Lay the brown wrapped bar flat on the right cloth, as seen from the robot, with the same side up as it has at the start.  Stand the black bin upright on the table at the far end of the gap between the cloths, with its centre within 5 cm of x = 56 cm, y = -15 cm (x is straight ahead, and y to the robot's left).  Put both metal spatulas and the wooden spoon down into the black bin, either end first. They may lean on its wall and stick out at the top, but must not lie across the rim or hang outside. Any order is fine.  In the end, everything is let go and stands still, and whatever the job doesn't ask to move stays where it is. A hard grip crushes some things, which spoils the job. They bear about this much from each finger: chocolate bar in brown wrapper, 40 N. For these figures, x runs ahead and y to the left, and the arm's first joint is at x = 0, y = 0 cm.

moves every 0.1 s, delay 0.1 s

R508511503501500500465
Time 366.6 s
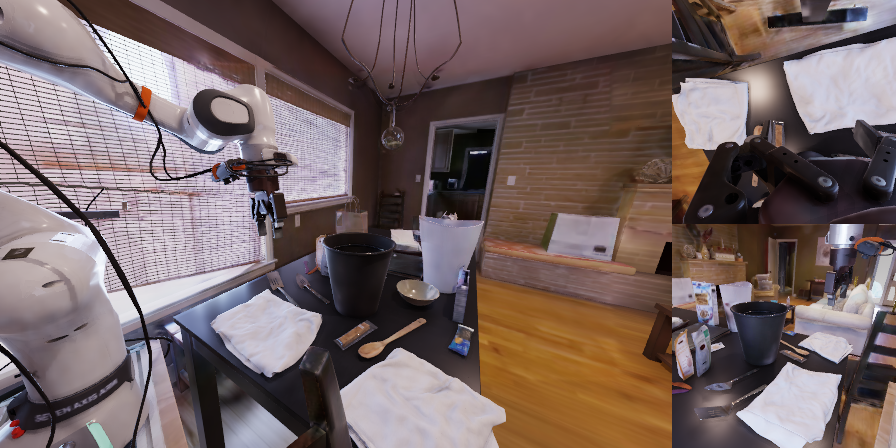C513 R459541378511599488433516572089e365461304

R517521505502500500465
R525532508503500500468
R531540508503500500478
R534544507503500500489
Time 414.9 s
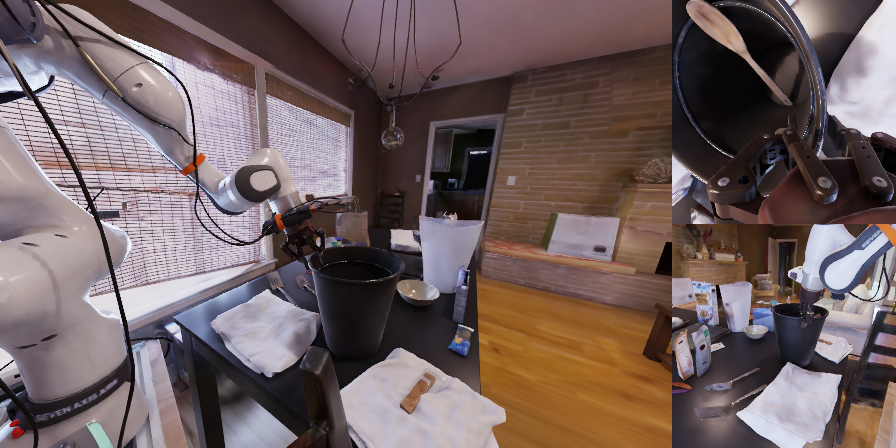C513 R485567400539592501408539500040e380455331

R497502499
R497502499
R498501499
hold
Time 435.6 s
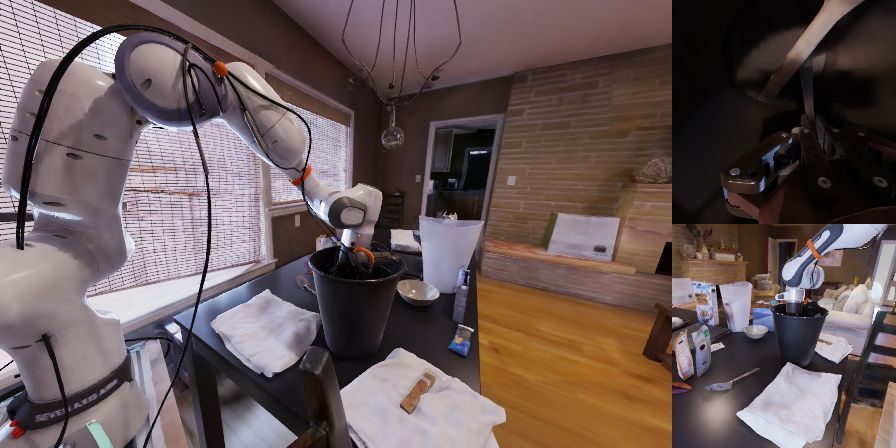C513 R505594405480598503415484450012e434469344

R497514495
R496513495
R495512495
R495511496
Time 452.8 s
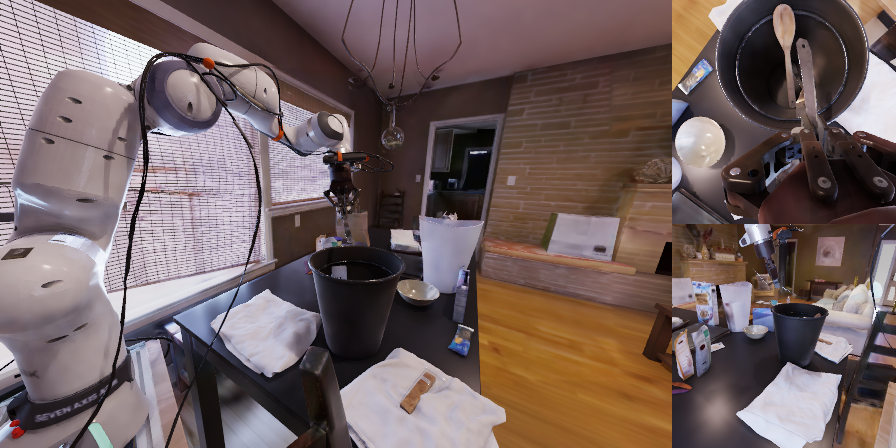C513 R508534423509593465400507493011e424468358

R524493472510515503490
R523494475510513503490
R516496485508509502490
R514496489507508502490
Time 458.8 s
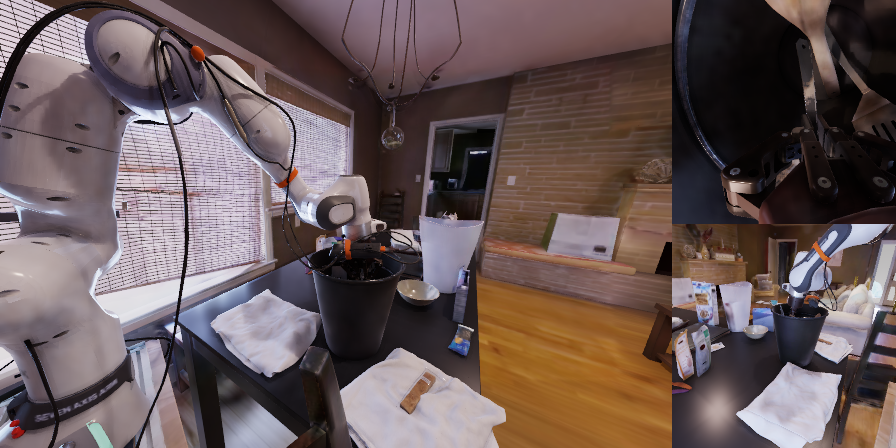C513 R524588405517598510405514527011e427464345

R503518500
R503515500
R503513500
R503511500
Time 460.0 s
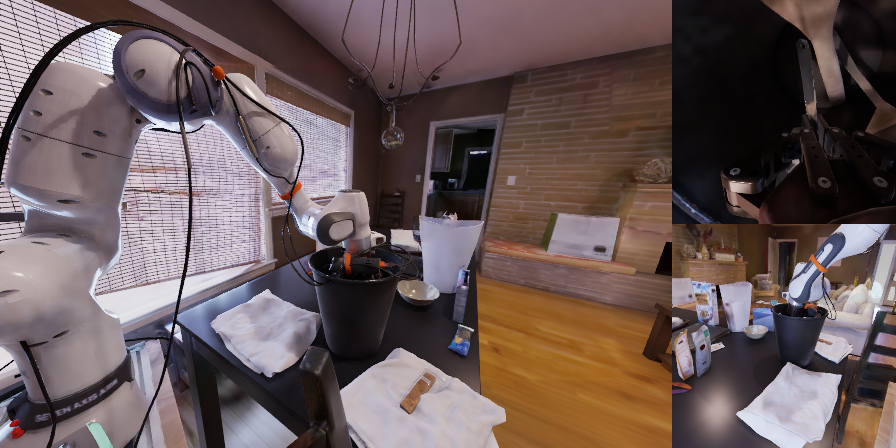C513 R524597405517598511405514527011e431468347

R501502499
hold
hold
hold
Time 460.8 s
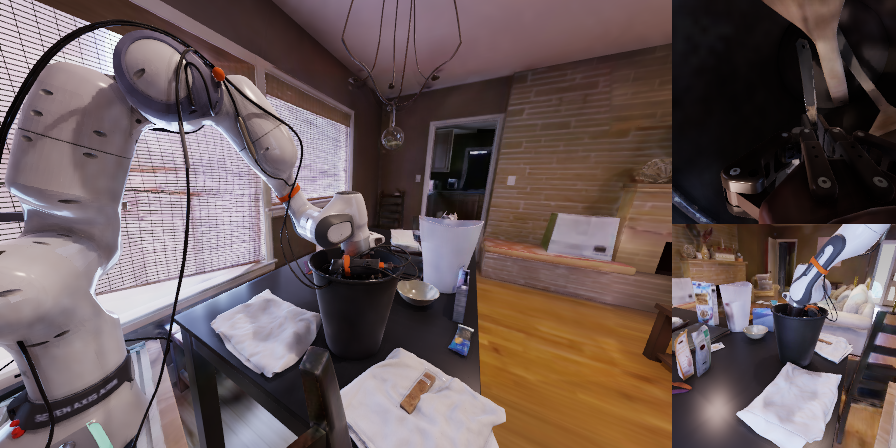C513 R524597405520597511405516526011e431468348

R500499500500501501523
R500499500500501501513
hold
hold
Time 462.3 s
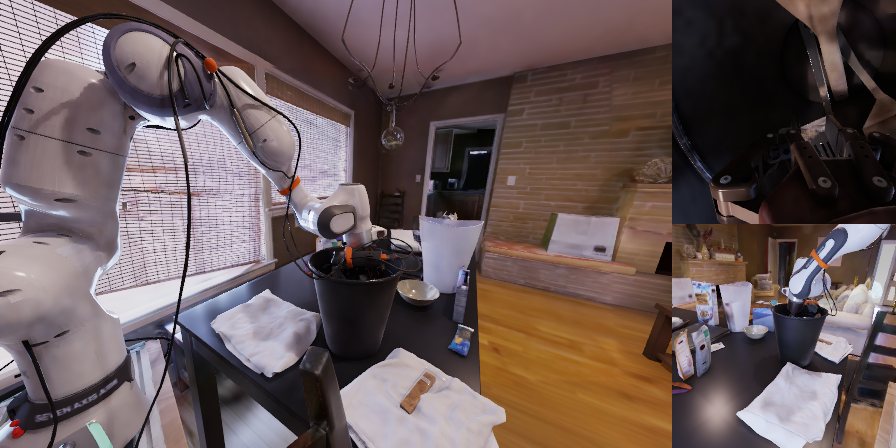C513 R526590405519598510405516527035e428465346

R495416500
R494418500
R495421500
R496423500
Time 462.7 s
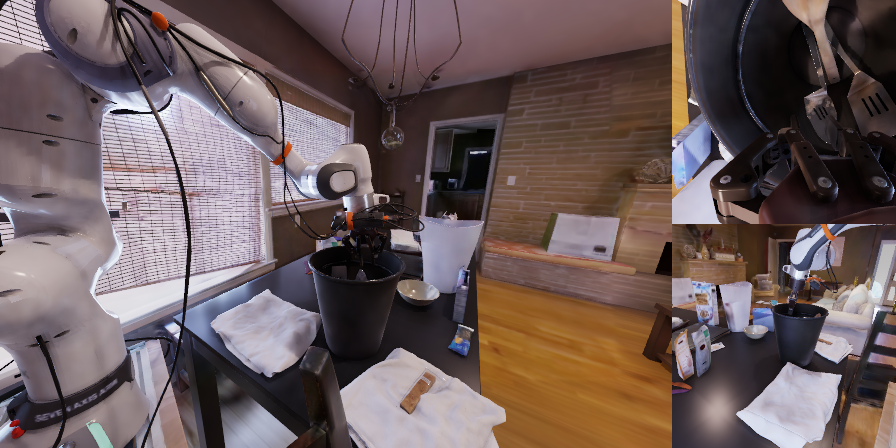C513 R526564405519598510405516528035e418460341

R497424501
R498448502
R499472503
R499494504
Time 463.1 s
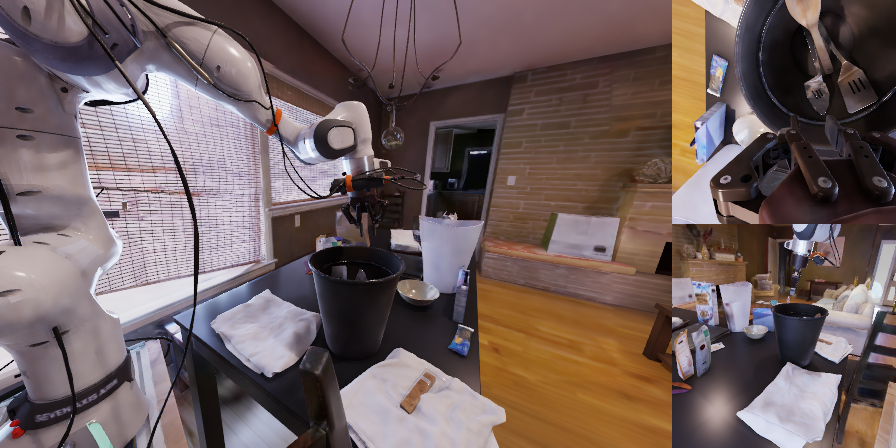C513 R525542404520598509406516529035e411457337

R500505504
R501506503
R502505502
R502502501
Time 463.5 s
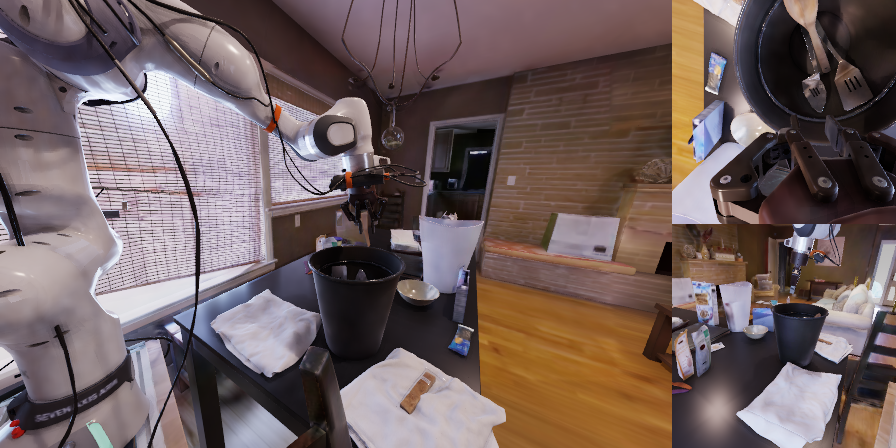C513 R524542405518598510405515528035e411457337

R502499501
R502498502
R502498502
R502498501
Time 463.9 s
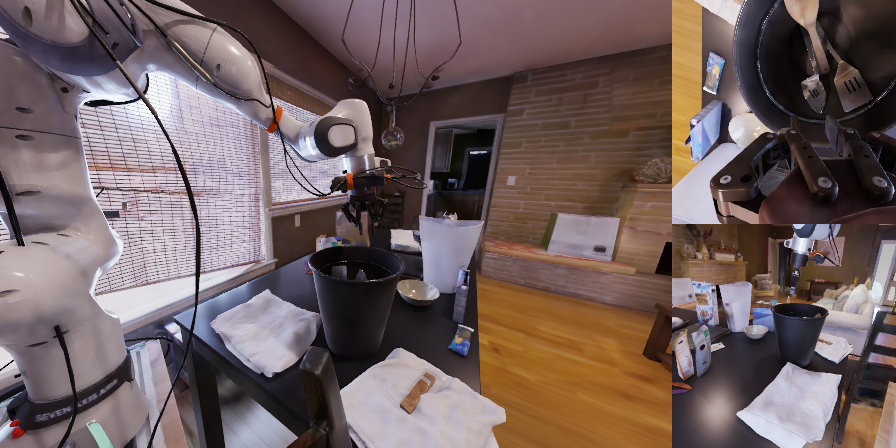C513 R524542405518598510405515527035e411457337

R502499501
R502499501
hold
hold
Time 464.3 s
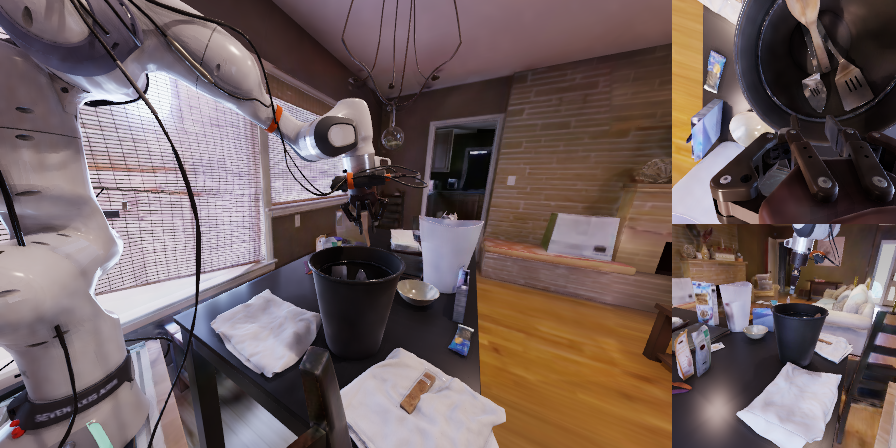C513 R525542405519598511405515527035e411457337

hold
hold
hold
hold
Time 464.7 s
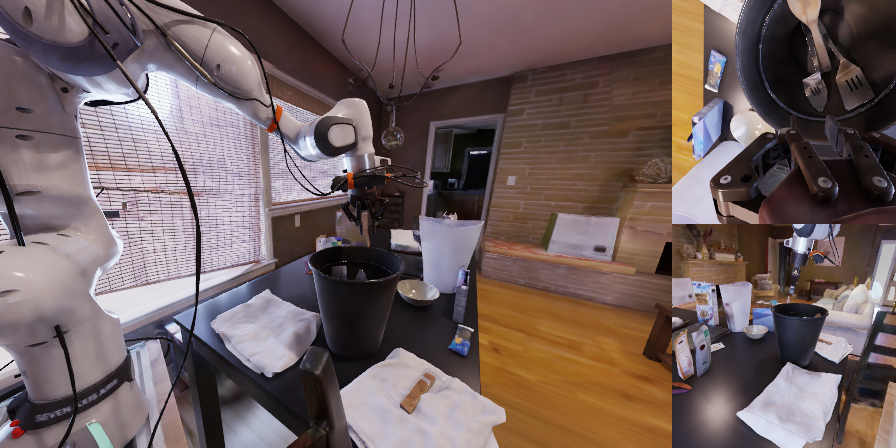C513 R525542405519598511405515527035e411457337

hold
hold
hold
hold
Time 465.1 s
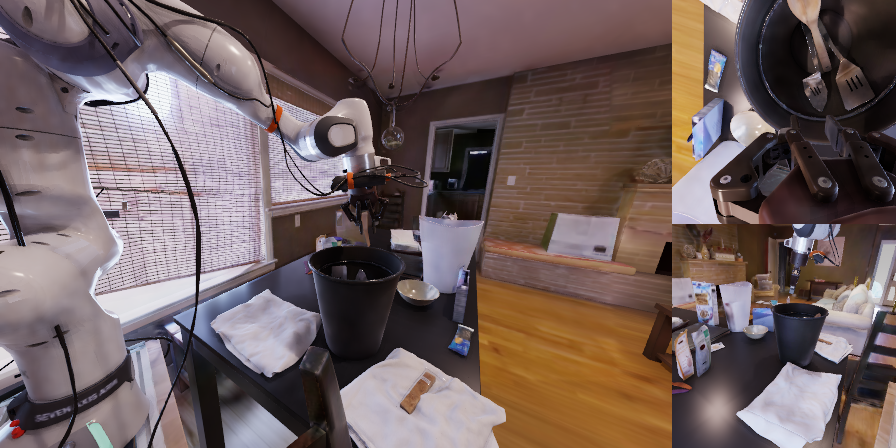C513 R525542405519598511405515527035e411457337

hold
hold
hold
hold
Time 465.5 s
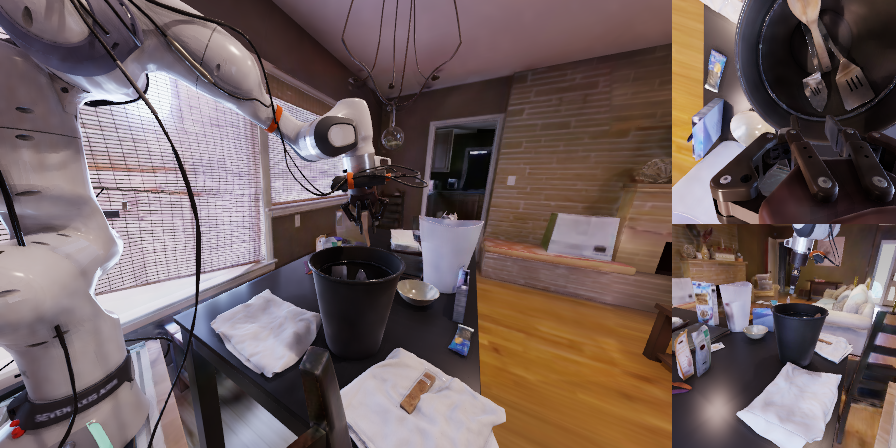C513 R525542405519598511405515527035e411457337

done
